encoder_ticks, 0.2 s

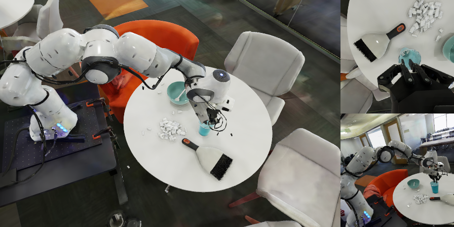R joints -22 57 3 -74 -3 133 -19, 706 -248 150, 2 -1 -100, 1 100 -1, 22. Camera 296 -700 1062, 22 52 -83, 93 -36 2
1798,2697,2086,1205,2013,3563,1834,22

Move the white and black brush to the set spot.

1804,2619,2045,1091,2055,3585,2005,22
